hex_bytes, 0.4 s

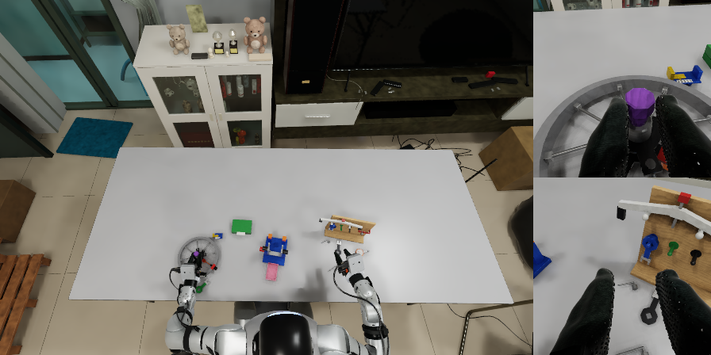R 279 1008 248, -26 38 89, 96 -1 29, 28. L -282 1106 263, 3 17 99, 100 1 -3, 19. Camera 1169, 0 87 49, 100 0 0

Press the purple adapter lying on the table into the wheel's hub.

800800800800800800A1C809805801800800800FFF
